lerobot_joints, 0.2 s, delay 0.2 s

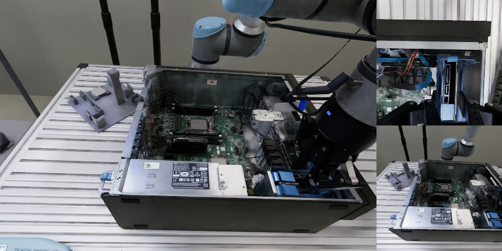R joints 89 -73 94 -111 -90 90, 585 126 171, 0 0 -100, 100 -3 0, 35. Camera 770 -110 476, -70 6 -71, 2 100 6
{"j1.pos": 89.0, "j2.pos": -72.7, "j3.pos": 94.4, "j4.pos": -110.8, "j5.pos": -89.9, "j6.pos": 90.1, "grip.pos": 40}

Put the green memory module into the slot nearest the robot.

{"j1.pos": 88.2, "j2.pos": -75.4, "j3.pos": 92.4, "j4.pos": -106.3, "j5.pos": -89.9, "j6.pos": 89.9, "grip.pos": 22}
